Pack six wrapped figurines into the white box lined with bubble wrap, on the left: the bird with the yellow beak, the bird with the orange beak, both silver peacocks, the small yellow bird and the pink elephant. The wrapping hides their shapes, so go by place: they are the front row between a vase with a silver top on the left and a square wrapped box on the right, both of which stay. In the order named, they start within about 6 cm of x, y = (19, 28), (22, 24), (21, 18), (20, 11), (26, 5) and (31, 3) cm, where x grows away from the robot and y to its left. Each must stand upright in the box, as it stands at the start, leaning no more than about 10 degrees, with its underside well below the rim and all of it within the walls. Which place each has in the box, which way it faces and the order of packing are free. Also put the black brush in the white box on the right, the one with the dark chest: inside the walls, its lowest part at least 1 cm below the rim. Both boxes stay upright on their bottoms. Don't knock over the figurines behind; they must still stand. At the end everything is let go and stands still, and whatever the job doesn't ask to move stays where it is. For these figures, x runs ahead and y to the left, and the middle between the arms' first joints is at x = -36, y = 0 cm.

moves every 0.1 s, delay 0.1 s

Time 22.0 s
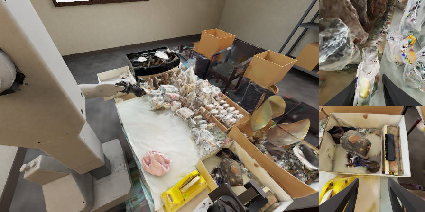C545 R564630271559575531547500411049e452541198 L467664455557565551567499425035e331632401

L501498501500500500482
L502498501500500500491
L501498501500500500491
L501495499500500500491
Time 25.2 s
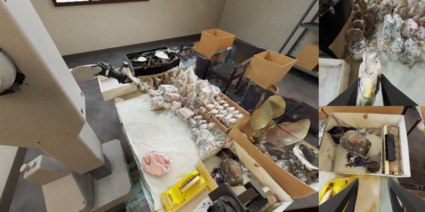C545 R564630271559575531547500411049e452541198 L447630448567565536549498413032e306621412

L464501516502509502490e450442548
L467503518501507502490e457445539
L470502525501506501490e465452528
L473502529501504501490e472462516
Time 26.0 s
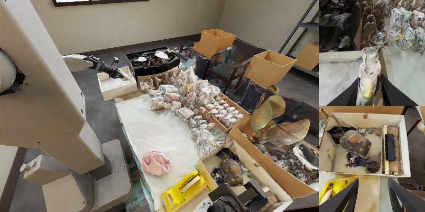C545 R564630271559575531547500411049e452541198 L428629463572564528537498407032e282593431

L491503515e496499494
L494502511e498503492
L495501510
L495501509
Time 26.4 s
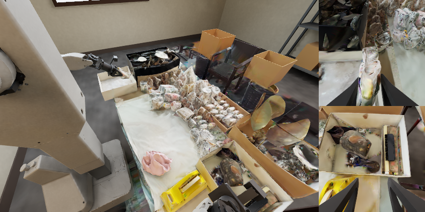C545 R564630271559575531547500411049e452541198 L425629468571564528538499407032e280592430

L495501509
L496501509e500505493
L496501509e501507491
L497502507
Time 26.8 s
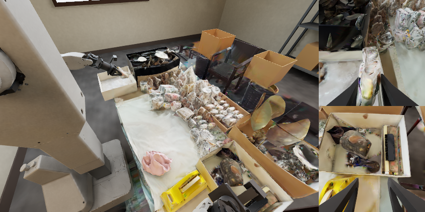C545 R564630271559575531547500411049e452541198 L424629470571564528537499407032e280592428

L500500505
L501500503
L501499503
L501499503
L501499502
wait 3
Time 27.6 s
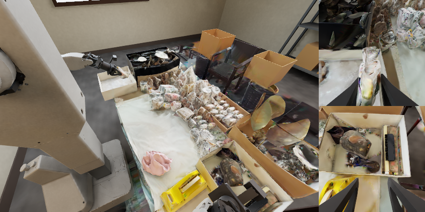C545 R564630271559575531547500411049e452541198 L423630472571564529538499408032e280593427

hold
L496500512
L492500524
L488502535
L486505534500498501490e501503497
L486505533e503508494
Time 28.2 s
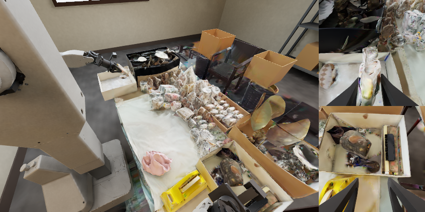C545 R564630271559575531547500411049e452541198 L421629482572563529538500407032e280591429

L486505534
L487505535
L487505535e505504502
L489513531e507509499
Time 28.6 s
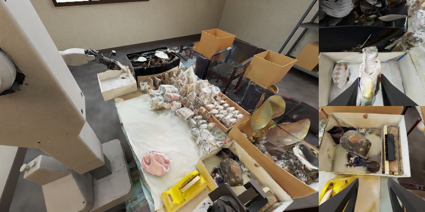C545 R564630271559575531547500411049e452541198 L416631495571564529539499408032e281592429

L491522527500498500490
L492521518
L496526508
L500531501e510518487
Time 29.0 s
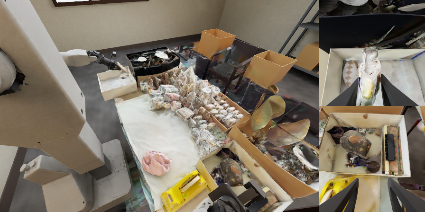C545 R564630271559575531547500411049e452541198 L412638505570564531540500408032e283595429

L500533499e512522484
L499529500
L499517500
L499514500
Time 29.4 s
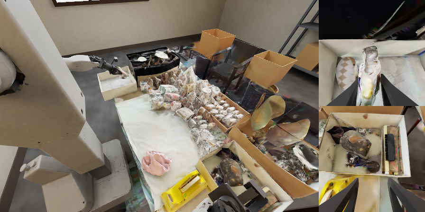C545 R564630271559575531547500411049e452541198 L412648505571564531540500408032e286600426

L501512501e508512491
L501515500e509514489
L500512499
L500510497
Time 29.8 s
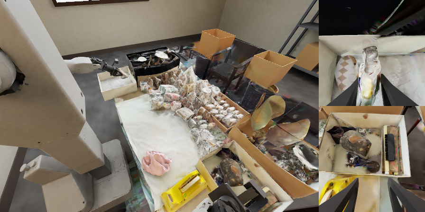C545 R564630271559575531547500411049e452541198 L412653506570564531540501408032e288603424

L500508498
L500508499
L500509499e506509492
L500509499e506509491
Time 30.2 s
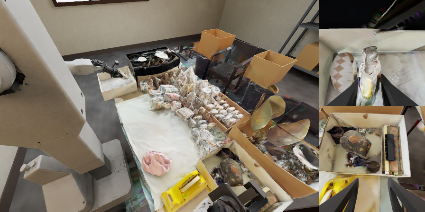C545 R564630271559575531547500411049e452541198 L412656505570564531540500408032e289604423

L500510498
L499508498
L499505498499499500515
L501501499500499500515
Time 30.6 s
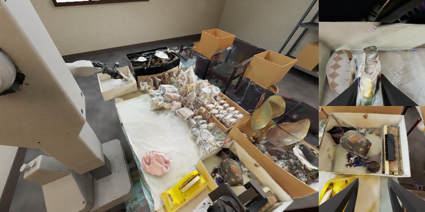C545 R564630271559575531547500411049e452541198 L412660505570564531540500408032e290607421

L501500498500500500512
L500501497
L499502498
L499502498
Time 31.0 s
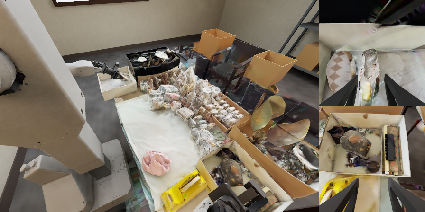C545 R564630271559575531547500411049e452541198 L413659505570564531540500408045e290606421

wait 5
L497487499
L494474497
L490458495
L488452492e487493488
L497457478498501501500e492498487
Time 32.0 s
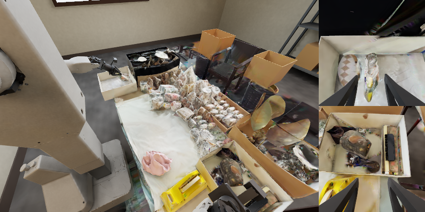C545 R564630271559575531547500411049e452541198 L410647505570564532540501408045e288604420

L508466466498501502500
L519484460497503503500
L520495465498502504500
L520503469498501504500
